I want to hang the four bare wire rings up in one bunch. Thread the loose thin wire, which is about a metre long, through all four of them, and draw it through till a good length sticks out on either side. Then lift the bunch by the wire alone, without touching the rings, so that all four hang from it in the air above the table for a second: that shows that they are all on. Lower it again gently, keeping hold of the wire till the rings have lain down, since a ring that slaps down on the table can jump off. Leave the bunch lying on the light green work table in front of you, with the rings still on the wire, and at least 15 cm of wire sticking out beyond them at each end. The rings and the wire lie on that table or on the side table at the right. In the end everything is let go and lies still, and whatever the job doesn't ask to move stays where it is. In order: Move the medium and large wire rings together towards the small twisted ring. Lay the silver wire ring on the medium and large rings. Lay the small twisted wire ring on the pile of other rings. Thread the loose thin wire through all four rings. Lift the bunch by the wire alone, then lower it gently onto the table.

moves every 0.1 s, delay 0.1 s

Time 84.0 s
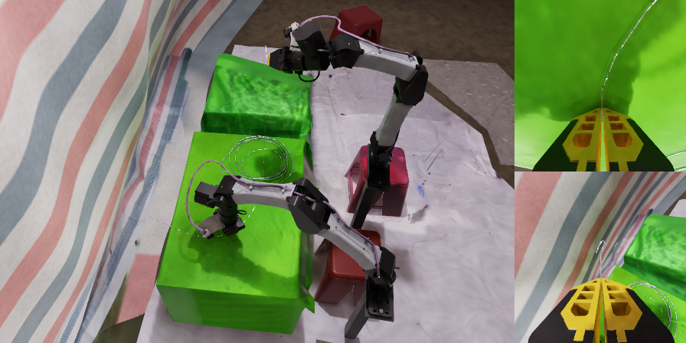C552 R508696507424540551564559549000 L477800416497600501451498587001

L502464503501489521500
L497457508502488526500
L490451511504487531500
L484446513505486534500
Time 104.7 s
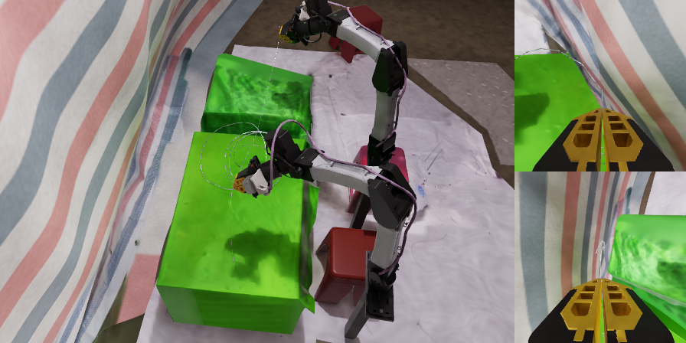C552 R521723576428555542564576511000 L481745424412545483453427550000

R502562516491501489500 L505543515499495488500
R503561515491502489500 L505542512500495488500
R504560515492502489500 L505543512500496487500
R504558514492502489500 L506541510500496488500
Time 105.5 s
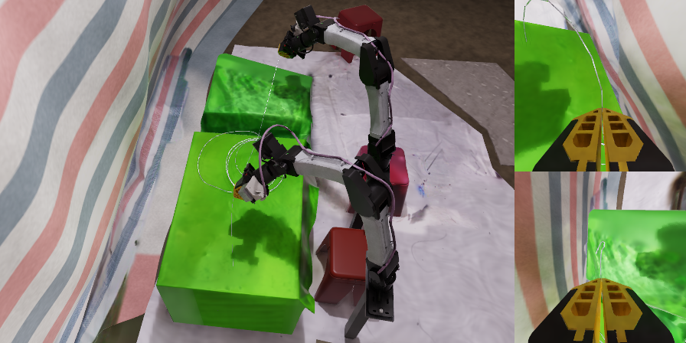C552 R522752587440571537577564499000 L481765429423560477437435542000

R505551510492503490500 L508545507504500484500
R505544509493502491500 L507540507503500485500
R505546508493502490500 L506541504505500484500
R507549507493502490500 L505543501506500482500
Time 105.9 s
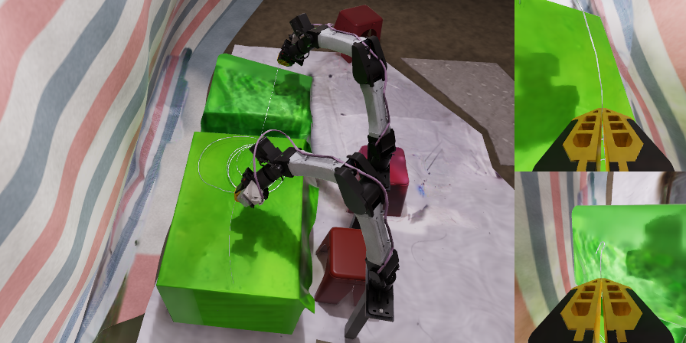C552 R523764591446577535581559495000 L482774431430568480430439539000

R507541504494502491500 L506537501505500484500
R508546503493503490500 L506540501506500483500
R507545503494503490500 L508541501508501482500
R506538502495502491500 L508535501507501484500
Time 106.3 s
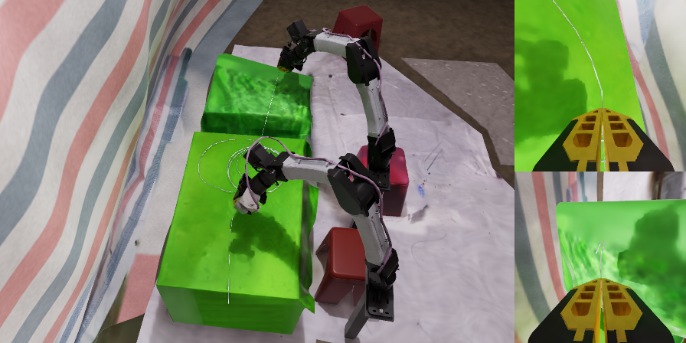C552 R524774593452581533584553491000 L481781431438577486424444533000

R507538500495502491500 L507535500507501484500
R506534500496502491500 L508533501507501484500
R505532500496502492500 L509534501507501484500
R504528498496501493500 L509529502505501486500
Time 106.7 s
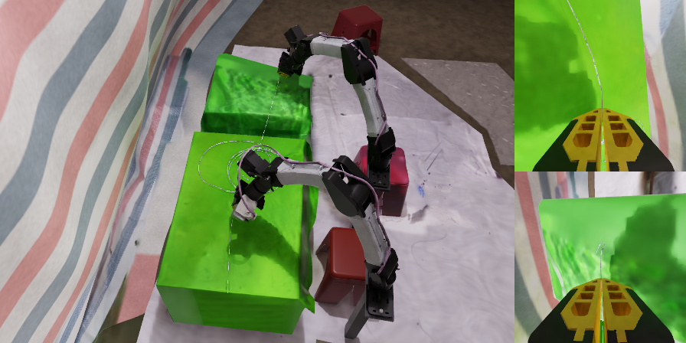C552 R525781594456584532587549489000 L481787430444583491419449529000

R504527496496501493500 L509526502504502487500
R503524496496501494500 L509523502504502488500
R502524496496501494500 L509523502504502488500
R502525495496501494500 L509523502503502489500
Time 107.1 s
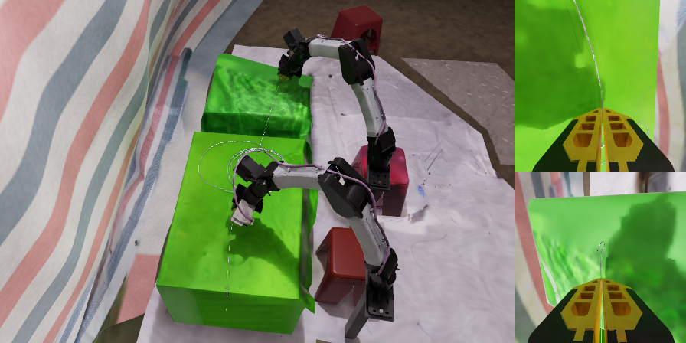C552 R525785595460586532588546488000 L481790430450587497416453526000

R503524494496501494500 L509522502502501489500
R503523494496500494500 L509522502502501490500
R502523494496500494500 L509522502502501490500
R502522494496500495500 L510520501502501490500
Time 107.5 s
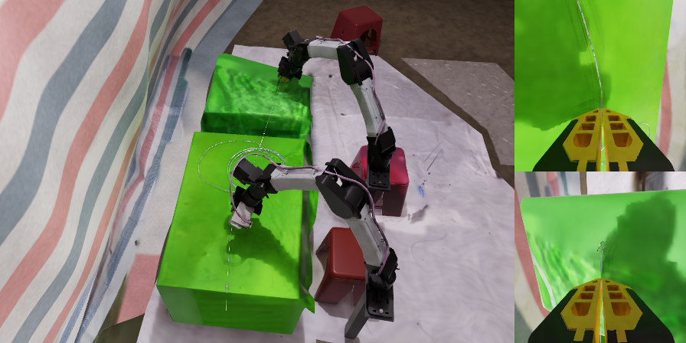C552 R526788596462587532589544487000 L481793430453588500414455525000

R502520493496500495500 L509519501501501491500
R502517492496500496500 L509517501500501492500
R501516492497500496500 L509516501499501493500
R501516492496500496500 L509515501499501493500
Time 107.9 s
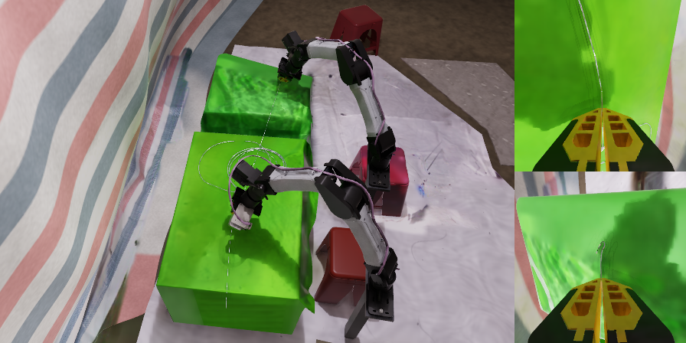C552 R526789596462587531589543487000 L481793430455589502414456525000

R502516492496500496500 L509515501499501493500
R503515493496500496500 L509514501499501494500
R502511493497500497500 L507509501499500495500
R501506493497500498500 L504503502
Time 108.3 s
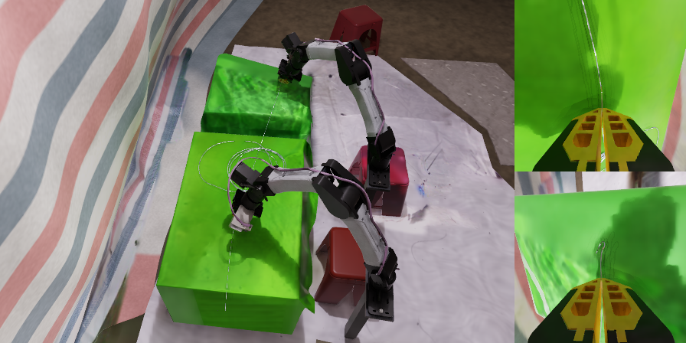C552 R527792596465588531590541485000 L483797429460591500412461526000

R500503493 L502499502
R500502493 L501499502
R499502495
R499501496
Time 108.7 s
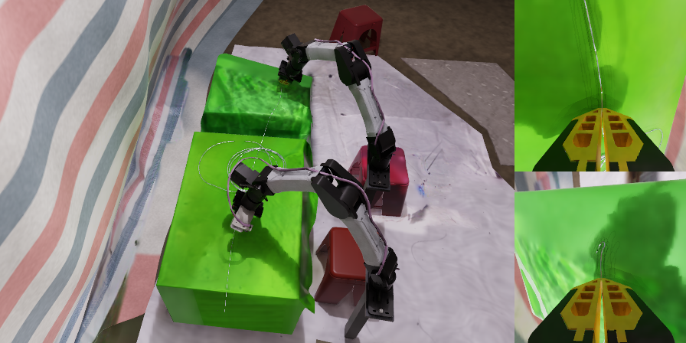C552 R527793595466589530591539485000 L483797429461592500411462526000

R499500498
hold
hold
hold
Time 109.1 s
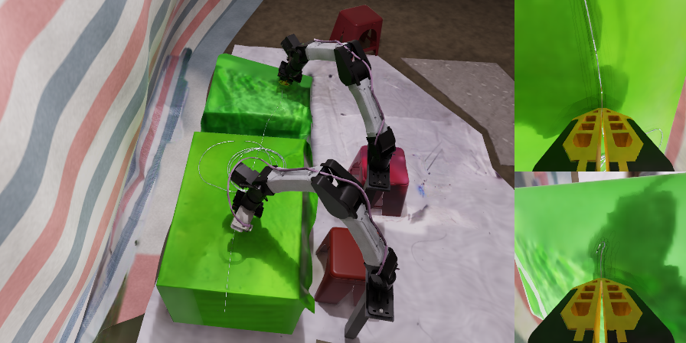C552 R527793595466590529591539485000 L483797429461592500411462525000

hold
R499499503 L500500504
R498499507 L500500508
R497499514 L501500518
R498501519 L503502524
R501503517 L505504522
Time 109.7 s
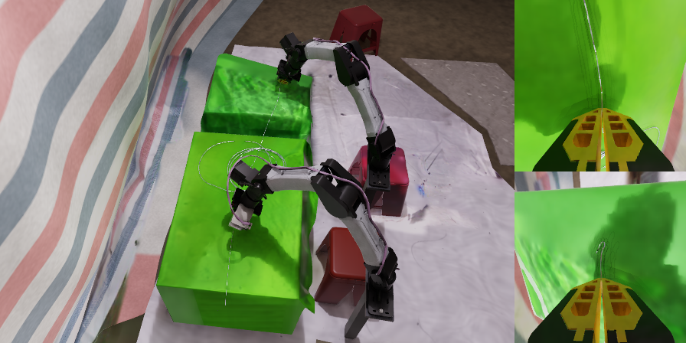C552 R525792598465589529590540485000 L482796434460592502411461525000

R503503514 L506504517
R505502513 L504504510
R506500515 L502503508
R506500514 L502503508
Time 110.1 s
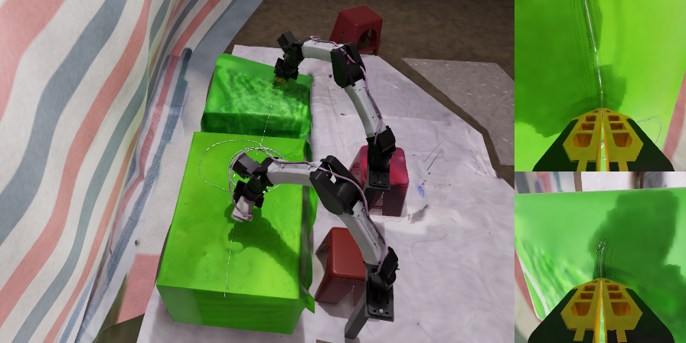C552 R523792600465589528590540485000 L483797440461592503411461525000

R507501513 L502503507
R507502510 L502503504
R507502510 L502503503
R507501511 L502503503
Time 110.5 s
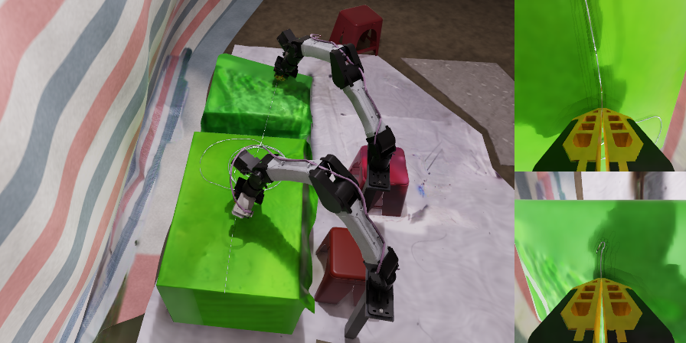C552 R523793602465589528590540485000 L484797443461592503411462525000

R506500512 L502503505
R506501510 L502503504
R507501508 L501503501
R507502506 L501503498
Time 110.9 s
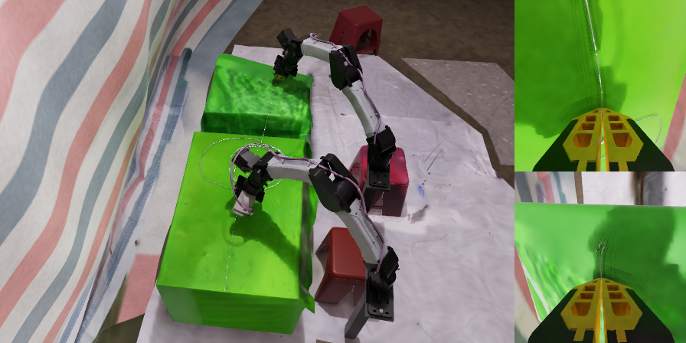C552 R523792604465589528590540485000 L484797445461592503411462525000

R507501506 L500502497
R507501506 L500502497
R507501506 L500502497
R506501506 L500502497
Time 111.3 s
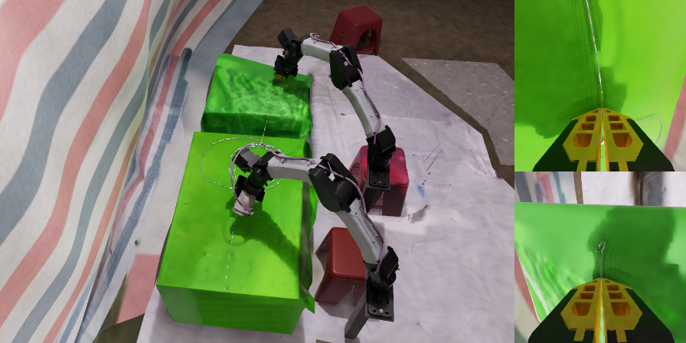C552 R524793604465590528591540485000 L484797444461592501411462525000

R503501504 L500502498
R501500502
hold
R498499500
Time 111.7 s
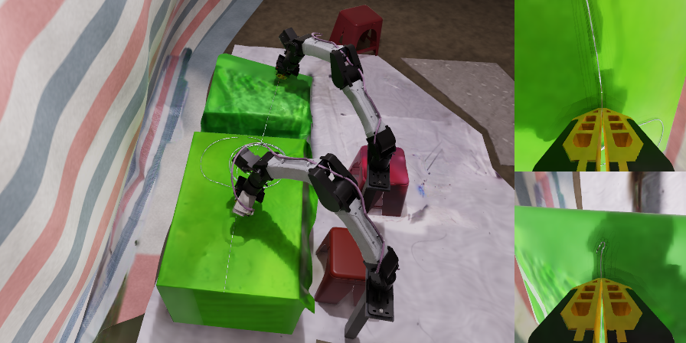C552 R525793605466590528591539485000 L484798444460592500411462525000

hold
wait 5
R499499501501500500519 L501500501501501500524
R500499501501500500519 L501500500500500500524
R500499501501500501514 L501500500500500500517
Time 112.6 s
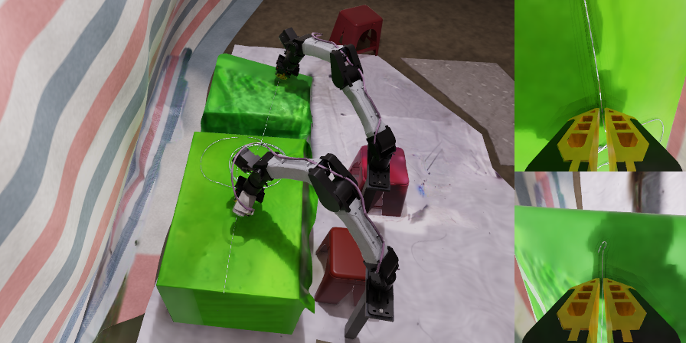C552 R525793606466590528591539485018 L484798444460592500411462525022

hold
hold
R501501498
R502500497499500499512 L502498500500500500506
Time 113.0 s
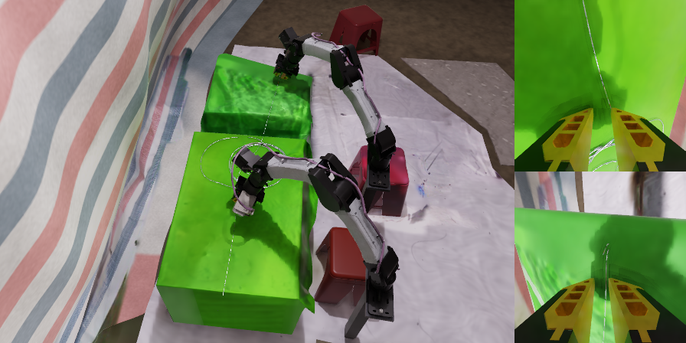C552 R524793606465589530590541486018 L484798444460592500411462525023

R502499497499500499512 L503495500500500500506
R504492495499500499507 L507486499
R507487494 L511476498
R511476490 L518463490
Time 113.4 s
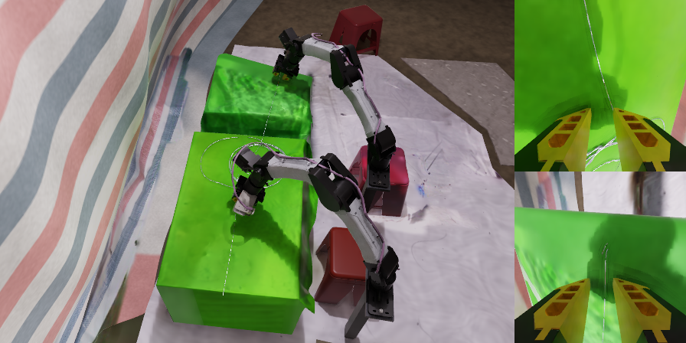C552 R525793606465589529590540485030 L485798444461592499411463526028

R515464487 L523449484
R521449485 L526439472502500502500
R525439486 L526438463503499503500
R531436486 L529444453
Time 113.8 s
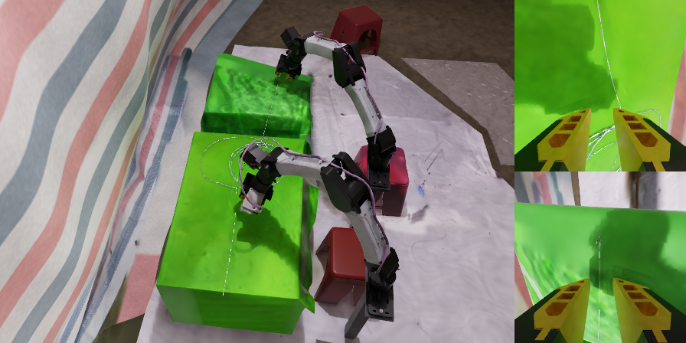C552 R529786602467590528591538485030 L494785438461592500411462526028

R535439485 L530451448
R535448483 L526458449
R532456482 L525462454
R524467484 L520471468
